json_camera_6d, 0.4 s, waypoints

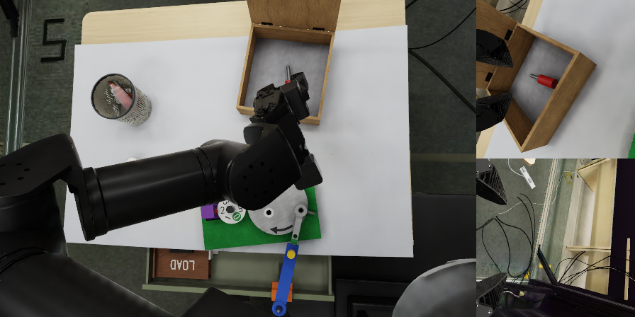R 664 -262 597, -10 -73 68, 96 -26 -13, 92. L 89 -150 769, 12 -46 88, -89 34 30, 36. Camera 865, -17 -10 -98
{"right": {"position": [0.664, -0.262, 0.597], "rotation": [-0.273, -0.633, -0.725, 0.957, -0.259, -0.134], "gripper": 0.092}, "left": {"position": [0.089, -0.150, 0.769], "rotation": [0.434, 0.823, 0.367, -0.893, 0.339, 0.296], "gripper": 0.036}}

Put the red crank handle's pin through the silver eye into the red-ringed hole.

{"right": {"position": [0.664, -0.262, 0.597], "rotation": [-0.273, -0.633, -0.725, 0.957, -0.259, -0.134], "gripper": 0.092}, "left": {"position": [0.113, -0.139, 0.801], "rotation": [0.157, 0.859, 0.487, -0.983, 0.090, 0.159], "gripper": 0.035}}
